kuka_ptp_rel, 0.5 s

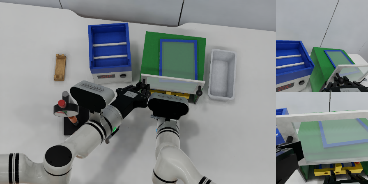R joints 34 129 -138 -68 -22 63 83, 427 -50 50, 72 1 -69, -1 -100 -2, 29. L joints -31 -95 153 103 -156 45 76, 413 28 164, 74 -44 -50, -29 -89 35, 17. Camera 115 3 1025, 31 4 -95, 12 -99 0

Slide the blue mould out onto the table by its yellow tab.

R: PTP_REL {A1 2.39, A2 -0.67, A3 -1.04, A4 3.52, A5 2.28, A6 -2.55, A7 1.63}
R: GRIP(0.0)
L: GRIP(0.0)
